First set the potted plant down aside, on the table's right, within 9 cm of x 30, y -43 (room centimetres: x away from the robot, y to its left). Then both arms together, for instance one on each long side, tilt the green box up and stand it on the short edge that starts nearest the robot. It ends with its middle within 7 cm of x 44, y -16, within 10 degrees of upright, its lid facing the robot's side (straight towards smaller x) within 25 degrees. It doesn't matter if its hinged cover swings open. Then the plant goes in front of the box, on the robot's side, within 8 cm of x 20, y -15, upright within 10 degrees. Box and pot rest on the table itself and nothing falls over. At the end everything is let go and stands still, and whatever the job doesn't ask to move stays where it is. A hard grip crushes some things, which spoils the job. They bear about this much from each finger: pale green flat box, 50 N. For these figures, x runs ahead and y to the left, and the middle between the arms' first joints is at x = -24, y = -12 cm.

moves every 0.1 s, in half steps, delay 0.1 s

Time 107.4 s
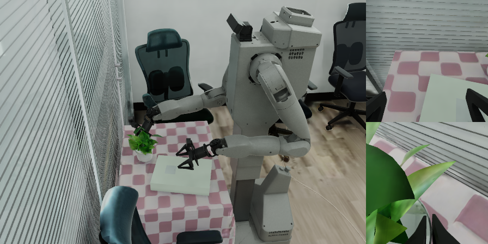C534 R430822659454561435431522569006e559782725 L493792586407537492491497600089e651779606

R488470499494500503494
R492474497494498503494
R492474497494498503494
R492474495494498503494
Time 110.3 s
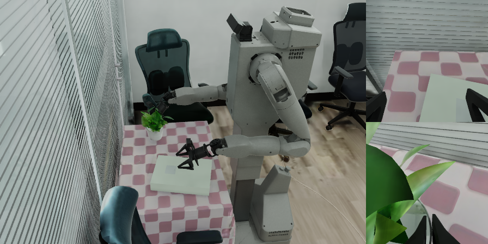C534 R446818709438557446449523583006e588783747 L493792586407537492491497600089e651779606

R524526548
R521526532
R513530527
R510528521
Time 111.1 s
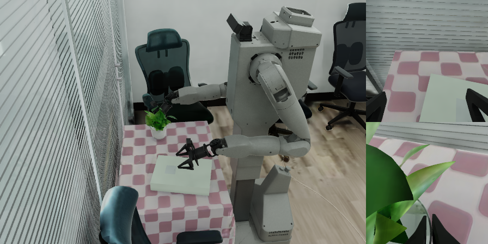C534 R451825720438557447450523583006e593781752 L493792586407537492491497600089e651779606

R503518508
R503520508
R503520506
R505518507
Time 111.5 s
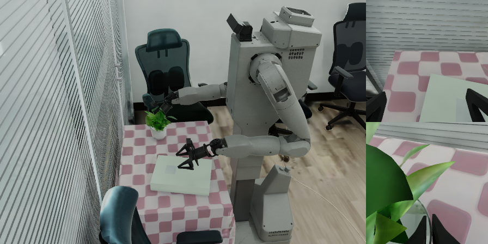C534 R451826721437556446449523583006e593781752 L493792586407537492491497600089e651779606

R506516505
R506514505504502496535
R506514505504502496535
R507516507502502496527
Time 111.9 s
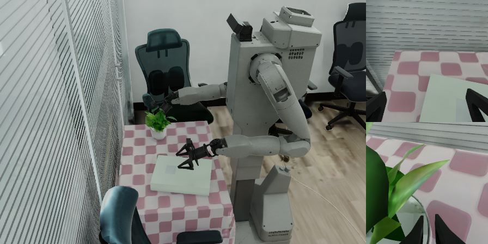C534 R451825721437556445449523583023e593781752 L493792586407537492491497600089e651779606

R507518507502502496507
R507520507505502494500
R507520507505502494500
R507520507
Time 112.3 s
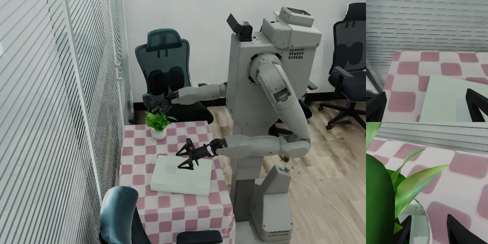C534 R450825721437555445449524583039e593781752 L493792586407537492491497600089e651779606

R506516505
R506512503
R504508502
R502504502
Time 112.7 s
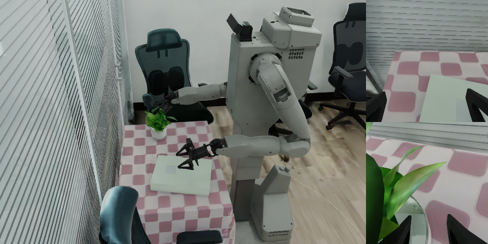C534 R450825721437556446450523583039e593781752 L493792586407537492491497600089e651779606

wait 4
R504492502 L498502500498504500495
R508484505 L496504500498506500495
R521464510 L492508497496512500492
R529444517502498502500 L490516495494518499495
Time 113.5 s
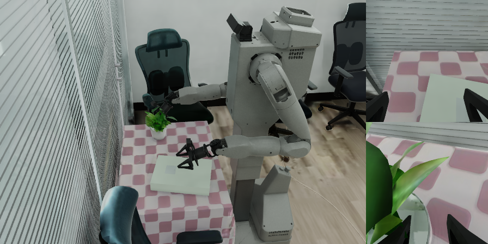C534 R452825722438557447450523583039e594780753 L492792586407537494493498600083e650779603

R536436522506496505500 L486516495492522499492
R538436520506494505500 L485516491490522499495
R535448513504494504500 L486512495492518499500
R535448513506494505500 L486512495494518499495
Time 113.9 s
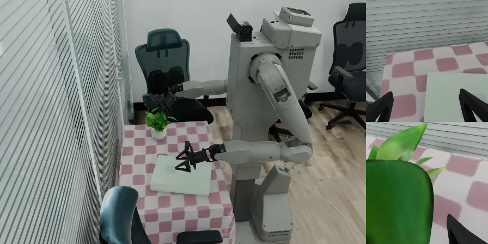C534 R458813726437558448448519583039e601778758 L490795585408538505507504600074e649779593

R539442514506492505500 L486512497494520499495
R539442512506492505500 L486514495494520499500
R539442510508492505500 L485516493492522499495
R542440500508490505500 L482518494490526499495
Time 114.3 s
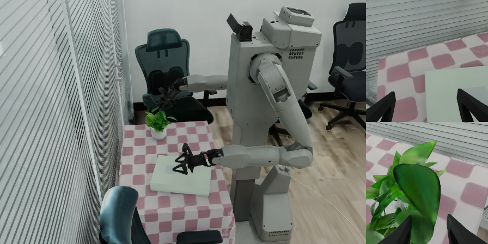C534 R464802730437558448445513582039e607774764 L488798585409539516521507598068e646779582

R531462495504490502500 L488512495492518499500
R522480478506490503500e511480527 L487510493492518499495
R522490460506488505500 L486516499494524499495
R522490438505482507500 L482524498492528497492
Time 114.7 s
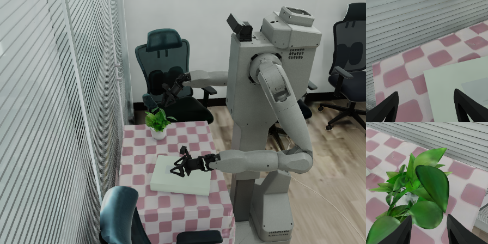C534 R470795728439559447440508579039e611770769 L486801584413540528535512593061e642777571

R521496432508480505500 L479522486488528499495
R519500429508480505500 L479518488488528499492
R517494431505482507500 L481518492488528499495
R512492433505482507500 L480520494490528499492
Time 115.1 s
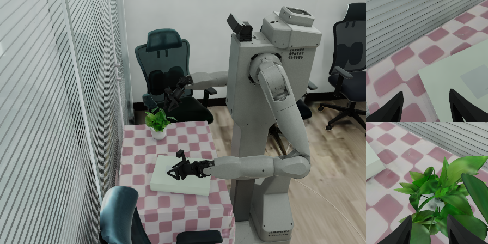C534 R475797715444560443430503572039e611769771 L483806583420543542553516583050e635775559

R513492431507482507500 L481520490490528499495
R510496433507482507500 L479520486488528499492
R508500434505482509500 L479518486488528499495
R504512440505482507492 L479518488488528499492
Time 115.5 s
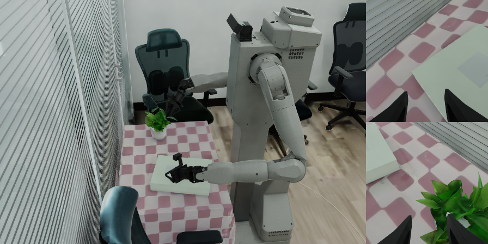C534 R478797701449561439422498563039e607769772 L480810583431547555569520570040e626773550

R501520442507482507492 L479518488488528499495
R495528445507484507491 L479520488490528499492
R493532449507484507495 L477518486490528501495
R495532447505482507493 L477518486488528501492
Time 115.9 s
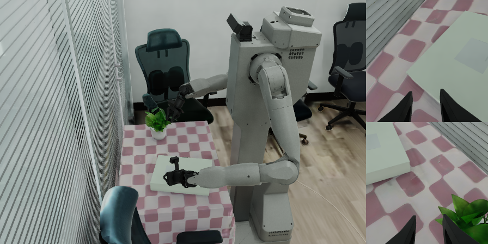C534 R479803689454562436415491553028e602770771 L478815582443551564582523553029e616770543

R493530447505482507500 L477516486488528499495
R493532445507484507493 L477516488490526499492
R493532445507484507495 L475514486490526501495
R493530443506482505493 L477516488490528499492
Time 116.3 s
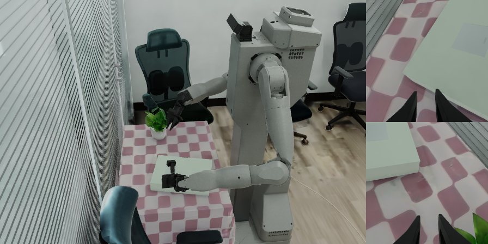C534 R478811679459564435410484542019e595772769 L475820581457556571591526534019e605768539

R494532441504482504500 L477518488490528499495
R491530443505484507494 L473514487490526501493
R493532443505484507500 L475514488490526501500
R498530442504484504500 L477514490490526499500
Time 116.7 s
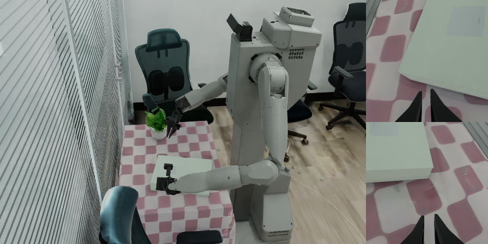C534 R478819668464566434407479530010e588774764 L472824579473562574596526513008e593767539

R495526449504486504500 L479514492492522499500
R493516463504490504500 L480508496494516501500
R495512469502490502500 L486506499496512500500
R496512474502492502500 L494508497496512500500
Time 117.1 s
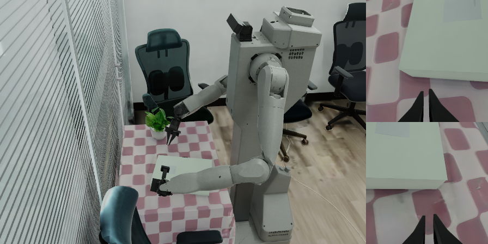C534 R478824660468567433405476521009e583776760 L469826577483565574596527498006e584766539

R498512476502492502500 L496508498496510500500
R500508476500494502500 L494504499498508500500
R500506480500494500500 L494504499498506500500
R499504486 L496504500
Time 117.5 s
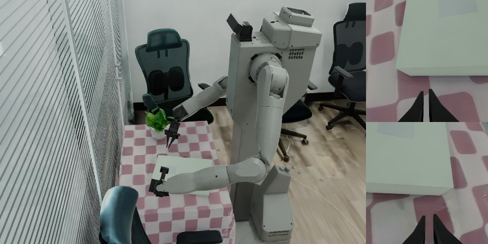C534 R478827656470568433405475517009e580777758 L468828577488567573596526492006e580766540

R499504486502496502500 L498504502498504500500
R499506486 L500506500498506498500
R502506482500496500500 L498506500498506498500
R501502486 L494502501
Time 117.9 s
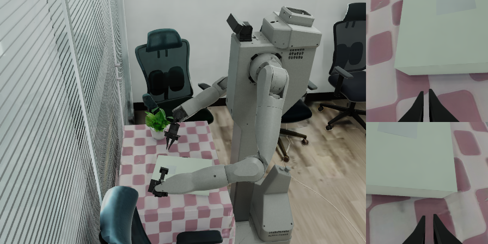C534 R478829654471569433404474514009e579778756 L468829576490568573596526489006e578765541

R499498492
R500498496
L502504500
L502504500
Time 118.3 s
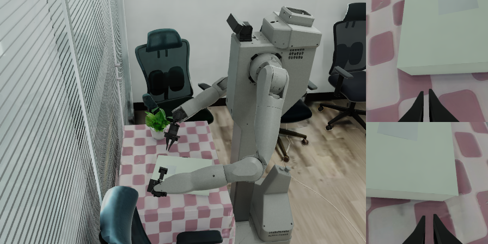C534 R477829653472568433404474514009e578778755 L467829577491568573596526489006e577765541

hold
hold
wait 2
R500512496 L501512506
R501526492 L503526510
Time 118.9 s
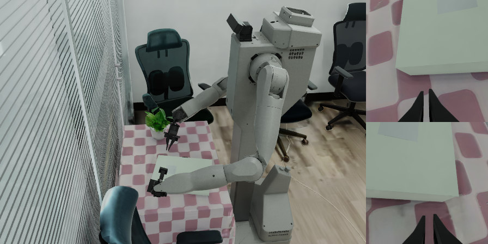C534 R477829653472568433404474513009e578778755 L467829577491568573596525488006e577766542

R499546486 L506546521
R500558480 L507560529
R497548472 L507550535
R495532465 L506536539
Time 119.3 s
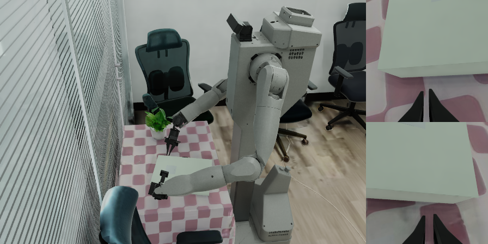C534 R478839650473569433404475513009e578780751 L469838580492569572596525487006e576768545

R490506459 L505512537
R486490458 L503498534
R489486471 L502494524
R493482469 L504492526
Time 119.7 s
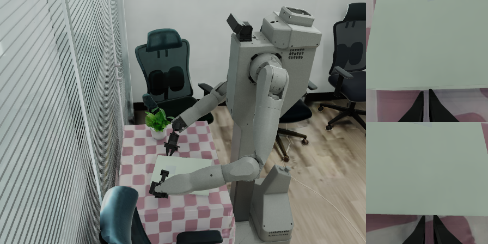C534 R477842645473570434404475513009e576782746 L468841584492570571596524487006e576769547

R495480465 L505490535
R496478459 L506488539
R496476457494498503500 L506490543506504503500
R500474456494496503500 L506490547508504503500
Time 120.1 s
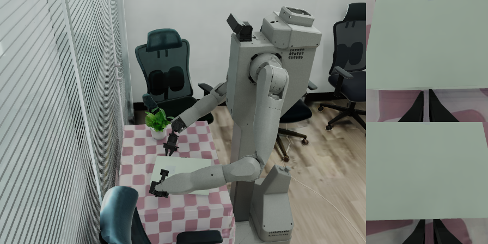C534 R476842644472572436404475513009e575782744 L468840583491572569596524488006e577769546

R501472452492496503500 L507490551508504501500
R501470448492496503500 L509490555510504501500
R501468444490496503500 L508490559510504501500
R503468444490496503500 L508490561512504501500
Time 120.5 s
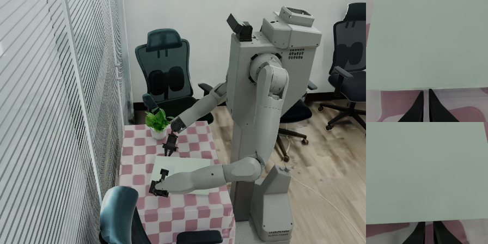C534 R475842643472573438404475513009e574782743 L468839582490573567596524488006e577769546

R507468446488494503500 L508492561512504501500
R509468447487494505500 L510494563512504501500
R509468449487494505500 L510494563514506501500
R509468447487494505500 L510494563514506501500
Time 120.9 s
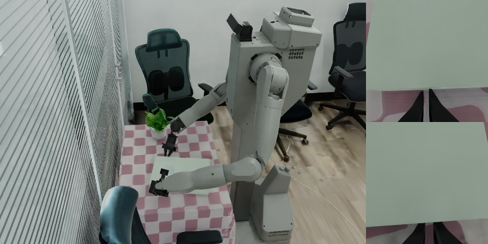C534 R474842643472574439404475514009e574782743 L468839582490574567596524488006e578769546

R509468447487494505500 L510494563514506501500
R509468449487494505500 L508494563514504501500
R509468449487494505500 L508494563514504501500
R509468449488494503500 L510494563514506501500
R503456450487494509500 L504480565514504505500
R497442451489492513500 L498468566515504509500
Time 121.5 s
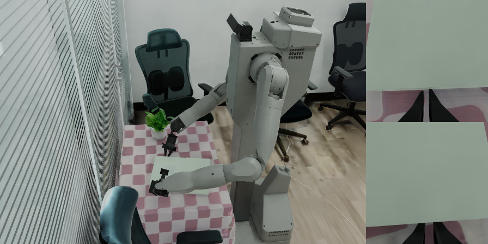C534 R474842643472574439404475514009e573782743 L468839582490574567596524488006e578769546

R480412456490490523500 L481440569516504520500
R466388459489490529500 L467416573517504528500
R453372461489488535500 L457402576517502534500
R449370463489486535500 L453402576515502536500
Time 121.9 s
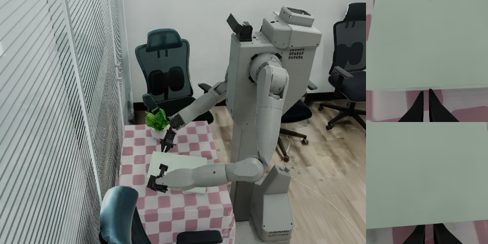C534 R467833645463571441408462512009e571781746 L462829584480571568592537489006e580768544

R455374464489484535500 L460408579515502534500
R461378466491484535500 L466410581515504532500
R469384467491482535500 L474416580515504532500
R475386465489482535500 L478418580515504534500
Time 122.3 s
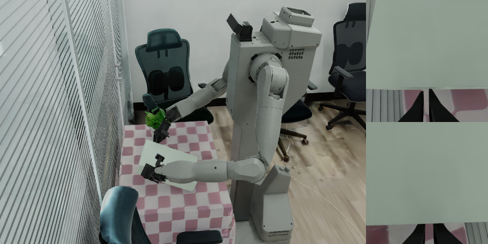C534 R455816649451564441418443507009e566777750 L452812587462563568582556493006e580768543

R483390466489482535500 L486420583515504534500
R487396469491484533500 L492426586513506531500
R493402471491482533500 L498430586513506531500
R497402472491482535500 L500428588513506533500
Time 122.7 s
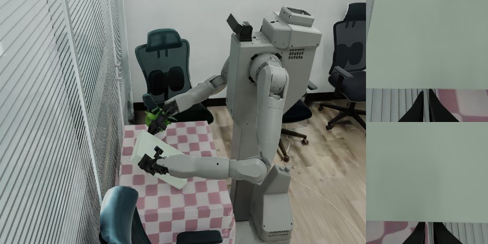C534 R447802652441553439432427502009e563774755 L445799590447553566568573496006e582769544

R503404472491480535500 L506428589513508533500
R509408473491480533500 L511430591513510531500
R512410475489480533500 L515432592513510533500
R516412477489480535500 L517430594511508533500
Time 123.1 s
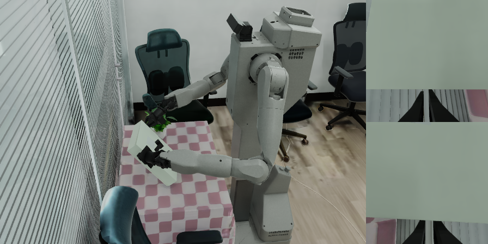C534 R442790657434541437449414498009e562771761 L442787595435540564551586497006e585771546

R520418480491480535500 L521434596511508533500
R526426480491480533500 L523438597511510533500
R530438479491480531500 L525444597511510533500
R534446481491480531500 L527448597509510533500
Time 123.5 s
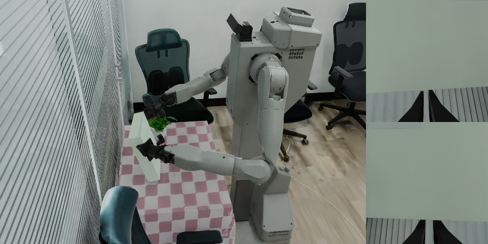C534 R439778662428525435470405497009e563767767 L441778601426526562531595497006e588774549

R536458483493478529500 L529456601509510533500
R536468485493478529500 L530462603509510533500
R525482488493478527500 L524474607509512531500
R519490492492478525500 L518480608509512527500
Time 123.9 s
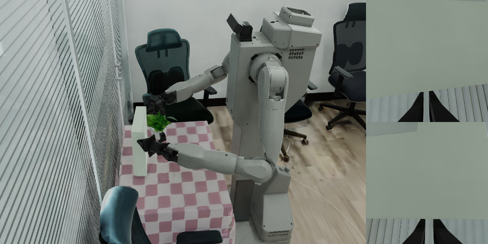C534 R438772668428509431492400496009e564765771 L441774607420512558511599495006e591777555

R503494486493480515500 L500484602510514519500
R494492477495482508500 L487480593509514511500
R501482464495482506500 L492472580509514509500
R510482455491482505500 L499466570509514509500
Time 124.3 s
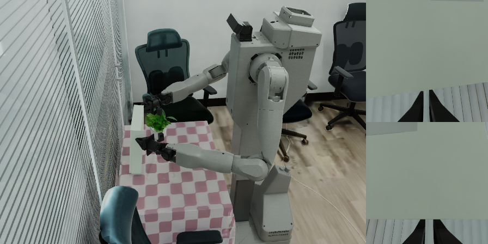C534 R432773675429503429500400495009e563763772 L437776614418506558503600495006e589779560

R517492451492482501500 L504478567509512507500
R525510450494484499500 L510496565508512505500
R531512449494486499500 L516498564507514507500
R535510445494484501500 L518498560508514505500
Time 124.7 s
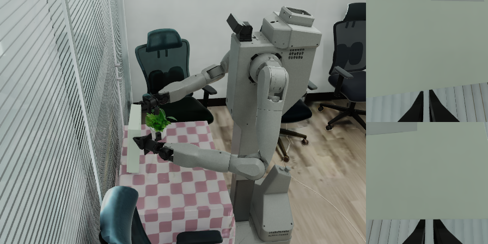C534 R429774677430502429501400496009e560763771 L435777615418504557502600495006e586780562

R536508443494484501500 L519494558508514505500
R538506443494484499500 L520490560508514505500
R538510443496484498500 L520496560508514503500
R540516443496484498500 L521502558506514503500
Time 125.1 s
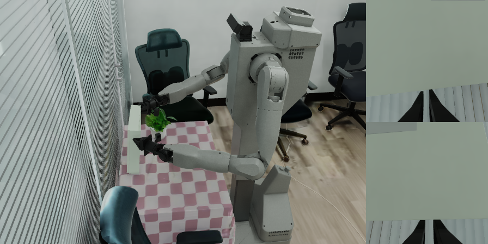C534 R428775677430500429503400498009e560764770 L434778615418502557500600496006e586780563

R540518443496484500500 L523506558506514503500
R540518443496484498500 L523508558504514500500
R540514443496484498500 L523506558504514500500
R542512442498484496500 L523504558504514498500
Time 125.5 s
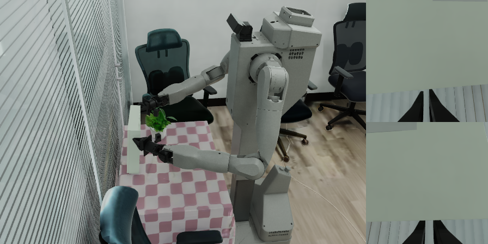C534 R428776677430498429504400499009e560764769 L434778616418500557498600498006e586780563

R542512442498484496500 L523504556504514498500
R542512442498482496500 L523502556504514500500
R542512442498482496500 L523504556502514500500
R542512442498484496500 L523504556502514498500
R542512442498484496500 L523504556504514498500
